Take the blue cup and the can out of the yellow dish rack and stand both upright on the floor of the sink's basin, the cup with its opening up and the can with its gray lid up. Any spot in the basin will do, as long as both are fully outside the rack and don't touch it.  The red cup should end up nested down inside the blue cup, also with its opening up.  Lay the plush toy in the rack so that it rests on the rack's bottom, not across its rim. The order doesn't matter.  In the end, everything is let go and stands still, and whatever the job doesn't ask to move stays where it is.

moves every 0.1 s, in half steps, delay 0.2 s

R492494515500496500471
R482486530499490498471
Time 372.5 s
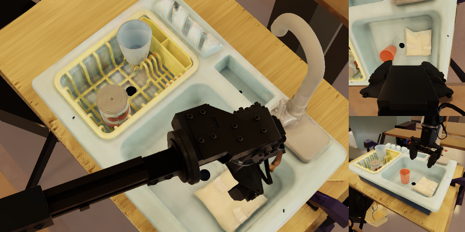C568 R515647293489599505443490581052

R466492564499480498483
R454496594501472498500
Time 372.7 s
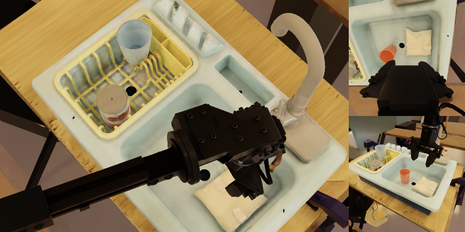C568 R515647293489599505442490581034

R441494615501462498500
R433490623503458495500
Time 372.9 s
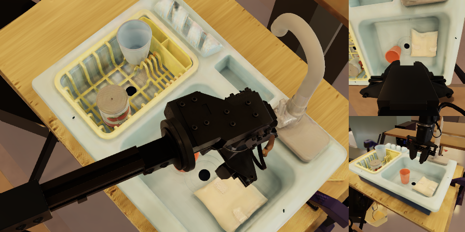C568 R512647298489599505439490578024

R430494624501458496500
R427496623501460496500
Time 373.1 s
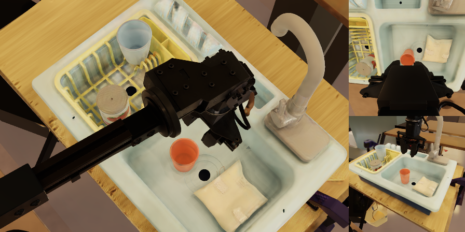C568 R507646309490599505430490571024

R433498615501462498500
R437500606501464498500
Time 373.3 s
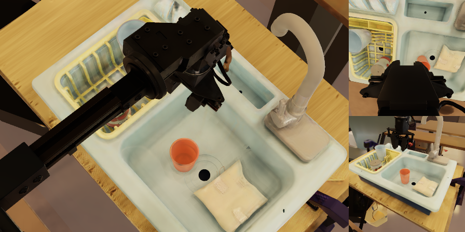C568 R500645323491599506421490560024

R449506581499472498500
R455510561498478499500
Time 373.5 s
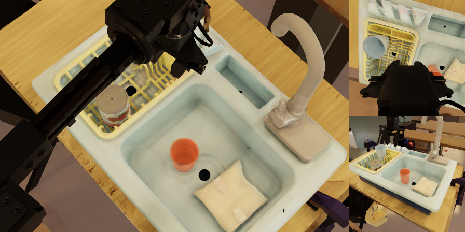C568 R497645331492599507416490553024

R471516535496486499500
R482522518496492499500
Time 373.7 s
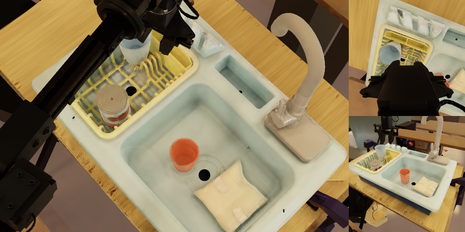C568 R493645338492599507412489547024

R490514507
R492504502
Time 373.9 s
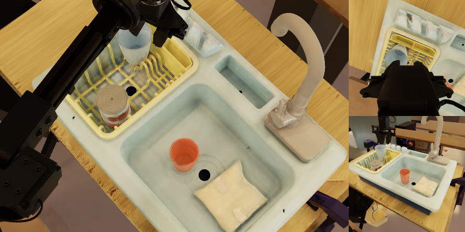C568 R491647341491599506411489544024

R492502500
R492502500
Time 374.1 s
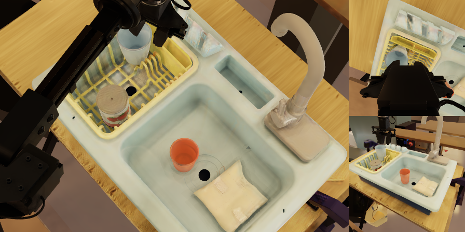C568 R491648341491599506411489544024

R492500500
R490500503
R492500502
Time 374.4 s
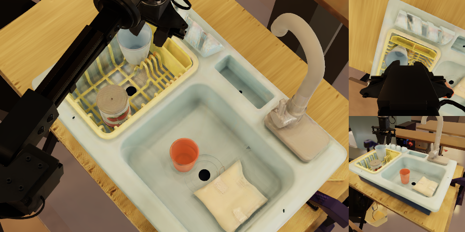C568 R491648342491599506411490544024

R494502500
hold
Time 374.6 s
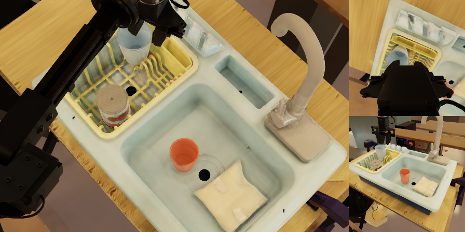C568 R491648342492599506410490543024

hold
hold
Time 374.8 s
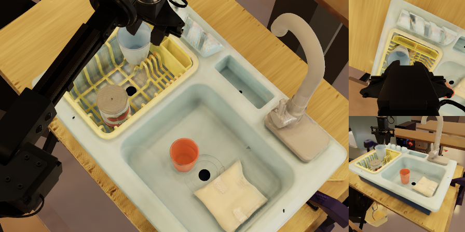C568 R490648342492600505410490543024

hold
R503508497
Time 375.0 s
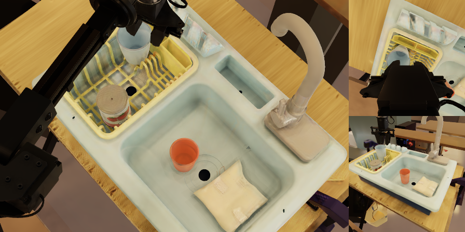C568 R490648342492600505410490543024

R505514494
R505530496
R504540499
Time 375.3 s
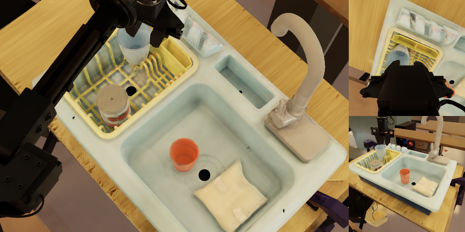C568 R490649342492600505410490543024

R503534497
R503522497
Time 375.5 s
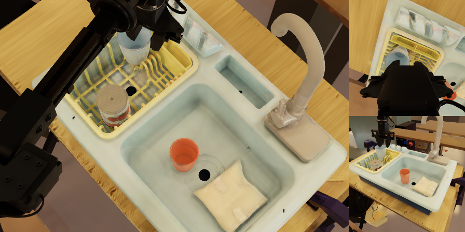C568 R490652342492600505410491543024

R504512499
R502506499
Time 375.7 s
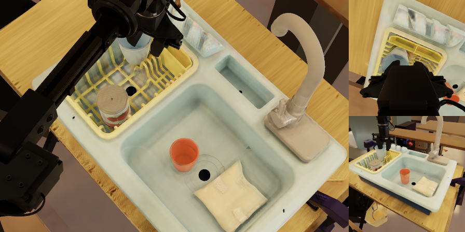C568 R490655341492600505410491543024

hold
R504502499
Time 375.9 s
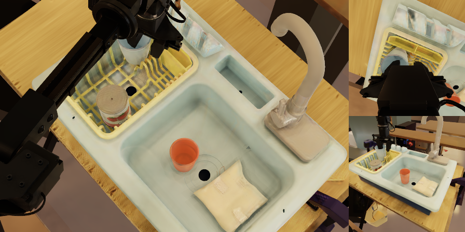C568 R490655341492600505410491544024

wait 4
R501500502500500500476
R500500500500500500476
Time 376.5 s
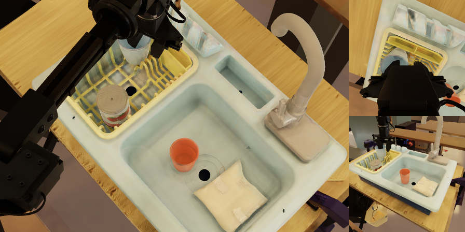C568 R490656341492600505410491544024

R500500500500500500489
R500500500500500500495
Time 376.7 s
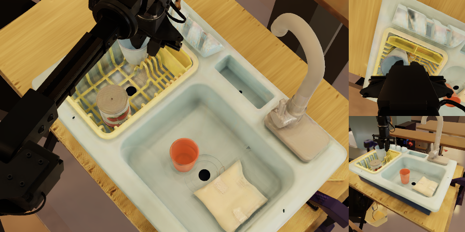C568 R490656341492600505410491544009

R500500500500500500495
R500500500500500500495
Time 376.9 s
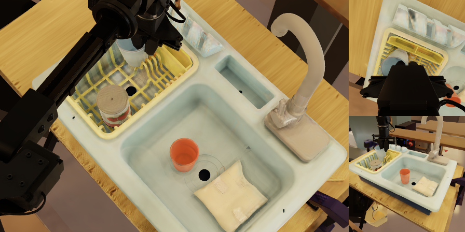C568 R490656342492600505410491543006

R500478500
R502454499
R508442491
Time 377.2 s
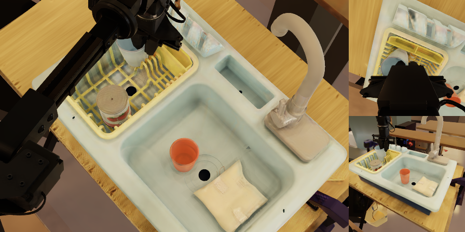C568 R490656341492600505410491543006

R517436487
R537444456
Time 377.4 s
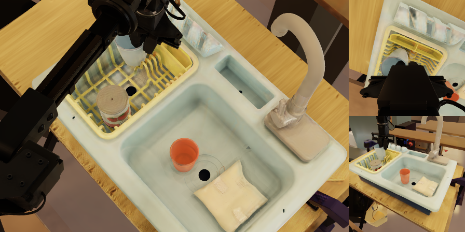C568 R489653341490600503410490543006

R561452428
R567458420503504497495
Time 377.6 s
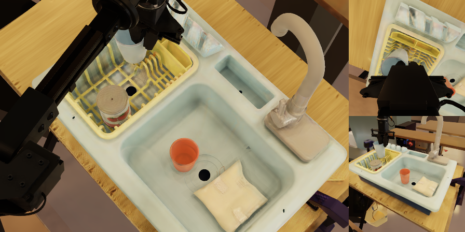C568 R491649340490599501410490542006

R562466426503506497495
R562486426
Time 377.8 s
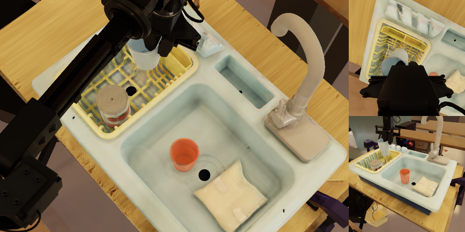C568 R497645334491600503409490541006

R567500420
R557536430500506500495
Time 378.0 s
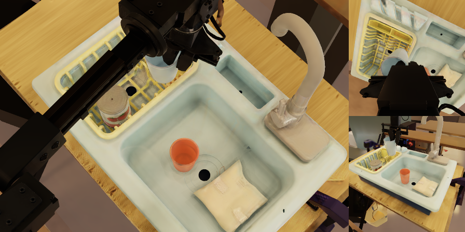C568 R502643327491600504409490541006

R545566446502508499495
R520574469
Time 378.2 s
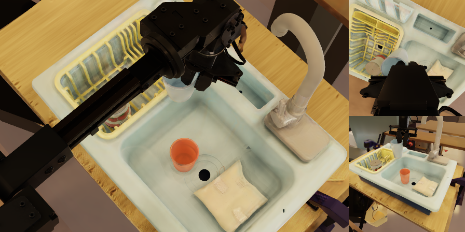C568 R510646318491600504410490541006

R506568486
R499550496
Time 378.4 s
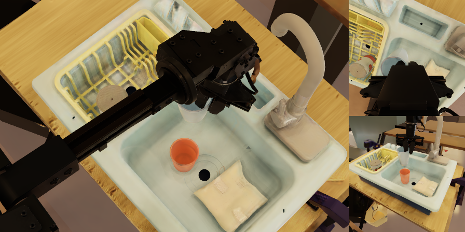C568 R512652316492600504410491542006

R498538499
R500526500
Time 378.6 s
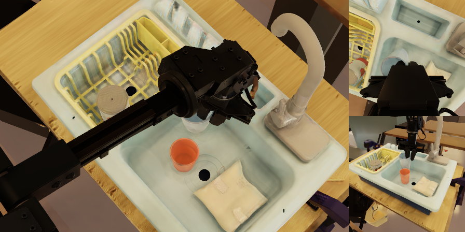C568 R512657315493600505410492543006

R498520501
R500510500
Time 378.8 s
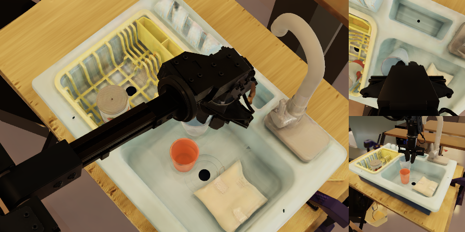C568 R512660314494600505410492543006

R500504500
hold
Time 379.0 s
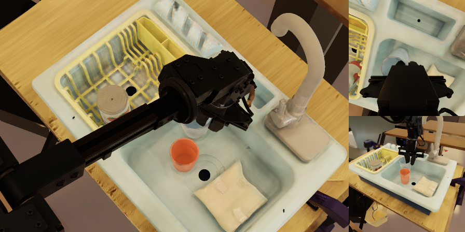C568 R512662314494600505410492543006

hold
R500502500500498500540
R500502500498498501540
R499500498498500501537
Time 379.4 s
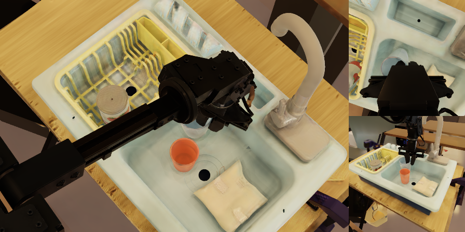C568 R513662314494600505410492543010

R498498501500500500518
R500474500500500500506
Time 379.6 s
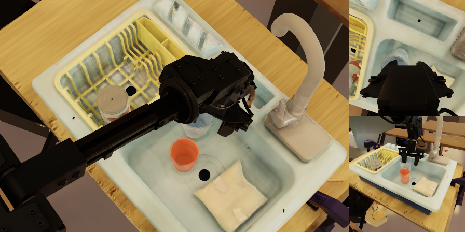C568 R513662314493600505410492543040

R501450498
R490442488501494498500
